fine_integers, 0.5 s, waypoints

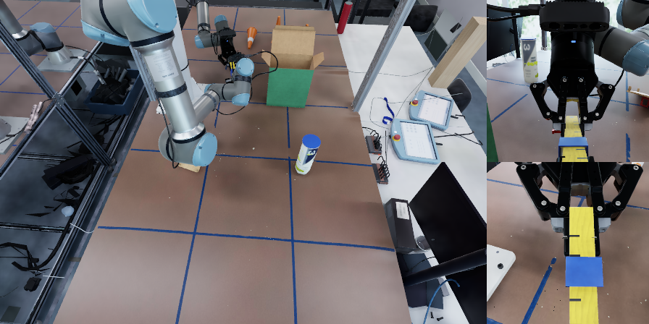R 302 -3 132, -21 62 -76, 94 33 0, 23. L 278 73 170, 29 -88 -39, -95 -32 2, 23. Camera 421 -1128 995, -4 57 -82, 100 7 0
30172,-288,13166,-14539,-20455,-5404,2311,27782,7259,17013,17816,-12555,11638,2294

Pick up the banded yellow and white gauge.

30985,-2689,16070,-15834,-19749,-5183,5015,27790,7297,16806,17791,-12548,11600,18
